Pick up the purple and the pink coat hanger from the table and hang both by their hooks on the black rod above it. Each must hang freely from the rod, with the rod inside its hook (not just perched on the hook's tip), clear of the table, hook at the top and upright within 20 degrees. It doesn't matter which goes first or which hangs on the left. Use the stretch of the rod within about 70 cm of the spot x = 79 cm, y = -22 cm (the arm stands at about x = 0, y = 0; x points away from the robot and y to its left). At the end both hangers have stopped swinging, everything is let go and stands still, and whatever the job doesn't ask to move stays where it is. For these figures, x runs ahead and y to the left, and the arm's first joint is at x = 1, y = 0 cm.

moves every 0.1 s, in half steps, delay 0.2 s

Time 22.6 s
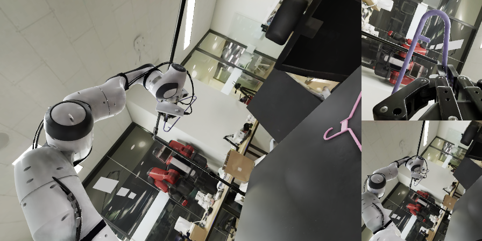C489 R568435486459499591467407484006e492419367

R497530516
R495528516
R495526516
R495526516
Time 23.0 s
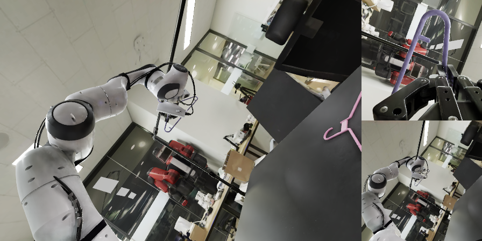C489 R569436486459498591468407484006e493419367

R495524514
R497516508
R500508504
R502500498
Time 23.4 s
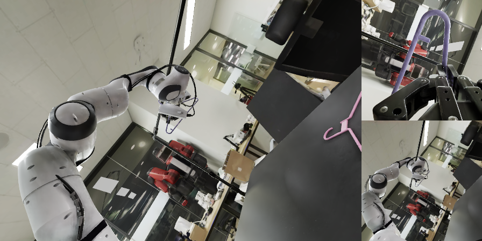C489 R568439488458499591466407484006e493420368

hold
hold
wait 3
R500498500500500500526
R500498500500500500526
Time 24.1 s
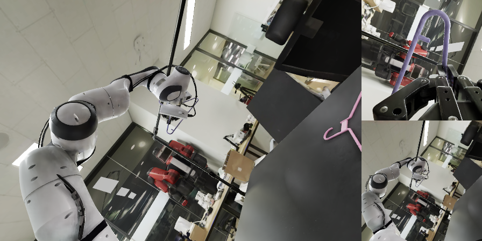C489 R568440488458499591466408484006e493420368

R500498500500500500525
R500498500500500500516
R500498500500500500507
hold
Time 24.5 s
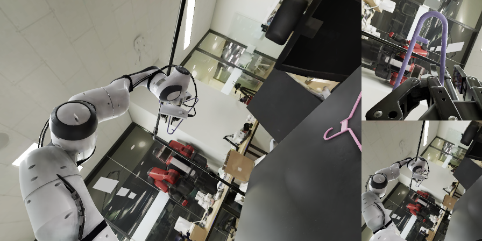C489 R568440488458499591466408484028e493420368

hold
hold
hold
hold
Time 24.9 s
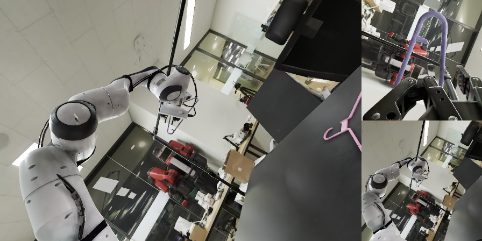C489 R568440488458499591465408483031e493420368

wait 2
R512502477
R522508451
R531518426498500500500
R536528412496500500500
R537536408494500498500
R523532433
R514546445490500497500
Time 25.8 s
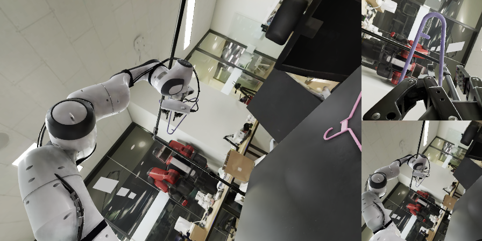C489 R573441478458500591465407485031e494420366

R508562448486502495500
R506578444480502493500
R501564452484502493500
R500568450482502493500
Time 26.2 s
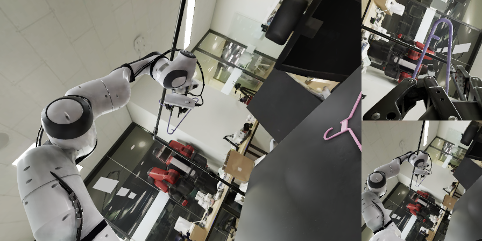C489 R577447469459506591464407490031e495420363

R496572448480502493500
R494582443477502490500
R493566453482502493500
R494566451481504491500
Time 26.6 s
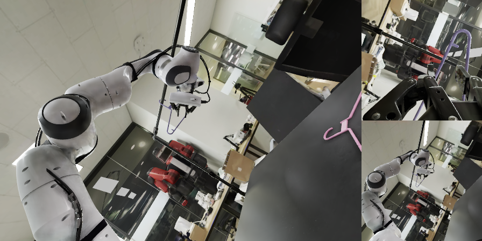C489 R578457462460515590462408499031e495420362

R496572450479504490500
R496582444475506488500
R497568454481506491500
R497570454481506491500
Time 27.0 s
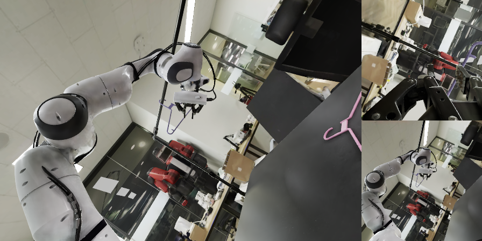C489 R579467455460525588459409507031e495420361

R498574450479506488500
R500584444475506488500
R497568456481504489500
R497568454479504488500
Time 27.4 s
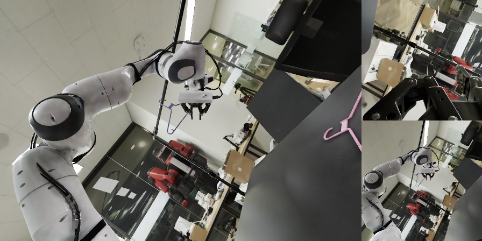C489 R580476448463535586457411517031e494419360

R498574452479504488500
R500582446475506488500
R497568456481504489500
R497568456479504488500
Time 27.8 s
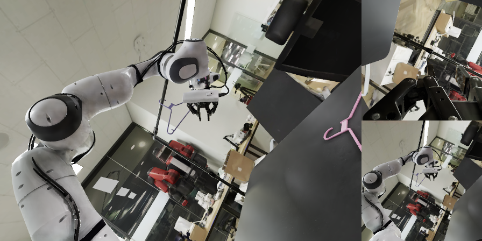C489 R581486441465545582454415526031e493419360

R498574452477504488500
R498582446475504488500
R495566458481504489500
R495568458479502488500
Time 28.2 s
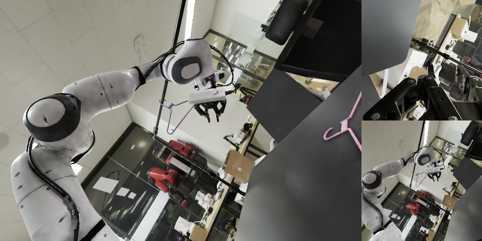C489 R582496434468554578452420536031e493419359

R495572454477502488500
R496582448473502488500
R495566458479502488500
R495568458479502488500
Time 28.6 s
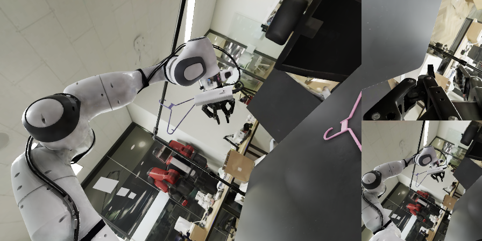C489 R583506427471563572450426544031e493419359

R495572454479502488500
R496580446475502488500
R495566458481500489500
R495568458479500488500
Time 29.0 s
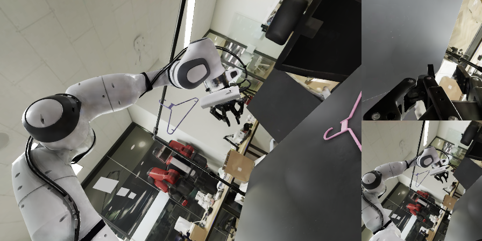C489 R584516420474571566449432553031e493419359

R497574454479500488500
R500584448475500488500
R497570460481500491500
R499572458479500490500
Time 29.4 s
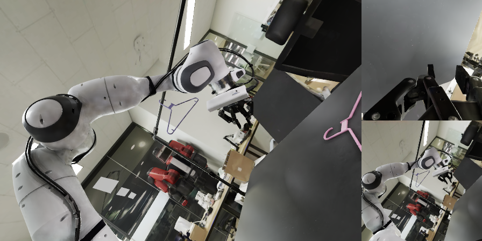C489 R585526413478578559447440560031e493419360

R501576456479500490500
R502586448475500490500
R501572460481500491500
R501574458478500492500
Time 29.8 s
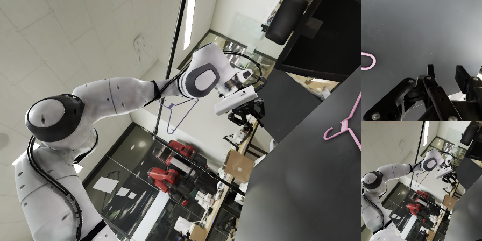C489 R586535406482584551446448566031e494420360

R501576456477500490500
R504584448475502490500
R501570462478502492500
R499572460478504494500
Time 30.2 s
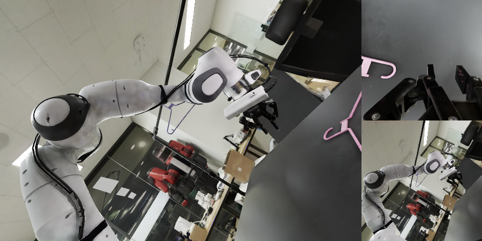C489 R587545399485590542444458571031e496421361

R501574456476504492500
R504582450475504492500
R501568462478502492500
R499570460478502492500
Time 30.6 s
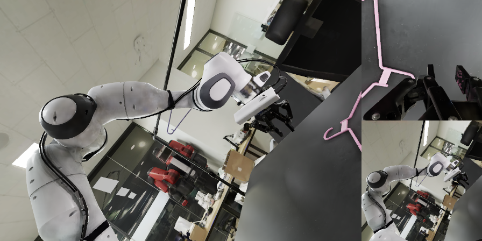C489 R588555392489594533443467576031e499424362

R501574458476504492500
R502580450475504492500
R501568462480504495500
R501570462480502493500
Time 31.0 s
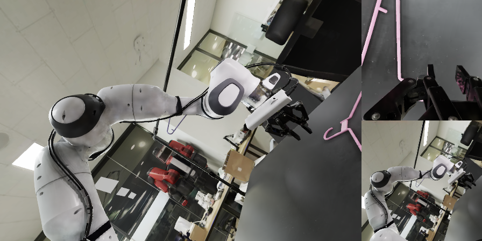C489 R589565385492597523443477579031e502427364

R503566462480502493500
R503564462480502493500
R500560468482502493500
R498550476484502495500
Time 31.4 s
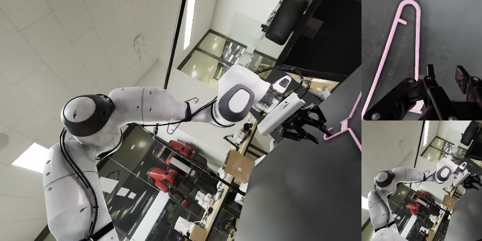C489 R589574378495599513444486582031e506431366

R497542482486502495500
R497534486488502495500
R499528488490502495500
R499526490492502497500
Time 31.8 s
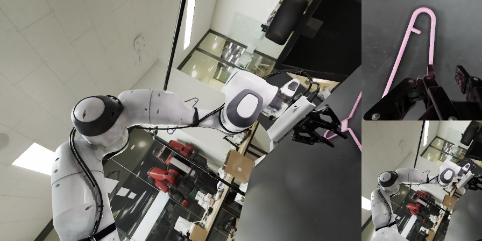C489 R590581374497600506444493583031e508434368

R499524490492502497500
R499524490492500497500
R501524492492500495500
R500522496494500496500
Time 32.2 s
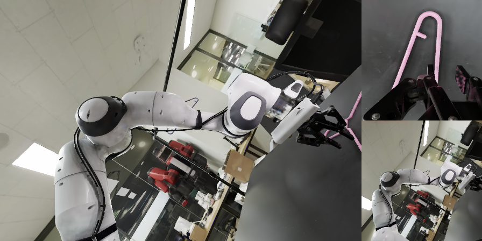C489 R590584372498600503445496583031e509436370

R500518500
R498514502
R498510502
R498508502
